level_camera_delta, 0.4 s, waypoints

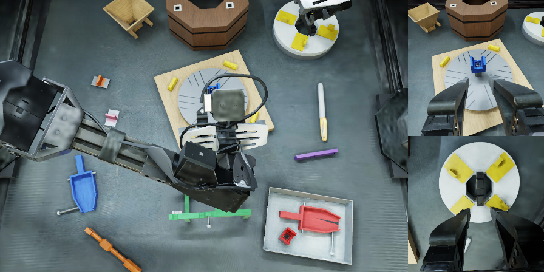R 242 639 492, -6 99 16, 93 0 36, 29. L 19 626 276, -10 47 88, 99 3 10, 28. Camera 722, 0 94 33, 100 0 0

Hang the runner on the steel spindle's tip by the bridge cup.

R504533507500501499501 L472483504478520521473
